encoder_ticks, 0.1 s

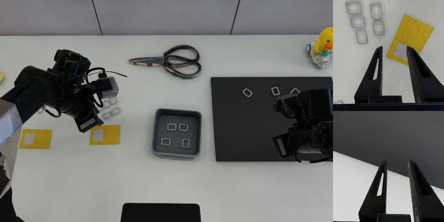R joints 5 93 -58 36 7 -15, 277 -288 72, 31 13 -94, 35 -94 -1, 27. L joints -18 113 -85 47 -15 44, 337 177 64, 15 -30 -94, -90 -44 0, 32. Camera -14 -11 855, 42 1 -91, 2 -100 0
2103,3112,1393,2457,2126,1873,27,1840,3338,1081,2588,1877,2545,32

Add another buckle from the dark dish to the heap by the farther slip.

2103,3112,1393,2457,2126,1873,26,1711,3393,979,2643,1872,2557,32
